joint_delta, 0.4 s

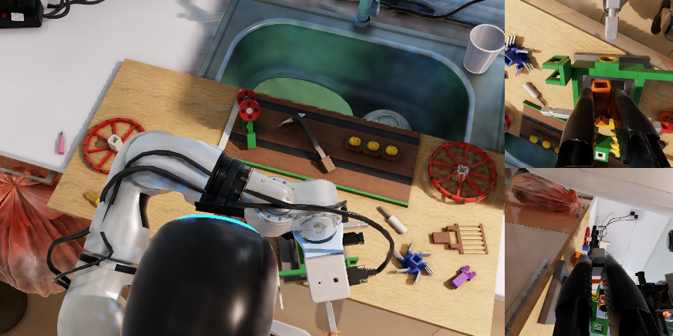R joints 53 -64 -15 -23 -92 -52 -63, 68 -138 89, 25 95 -16, -4 18 98, 9. L joints -114 15 -85 -8 -22 28 -66, 188 -106 115, 5 -18 -98, -26 95 -18, 14. Camera -90 -50 860, 47 8 -88, 16 -99 0

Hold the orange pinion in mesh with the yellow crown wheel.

R500500500500500500500491 L500500493478504520514486
